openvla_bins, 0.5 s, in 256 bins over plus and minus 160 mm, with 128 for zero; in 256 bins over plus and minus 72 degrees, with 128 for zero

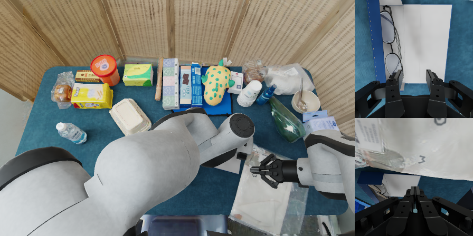R 308 206 751, -69 17 71, -14 92 -36, 1. L 162 133 800, -2 35 94, -25 91 -34, 40. Camera 845, 0 -37 -93

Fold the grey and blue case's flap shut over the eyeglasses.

128 128 128 128 128 128 0 159 99 137 128 128 128 121
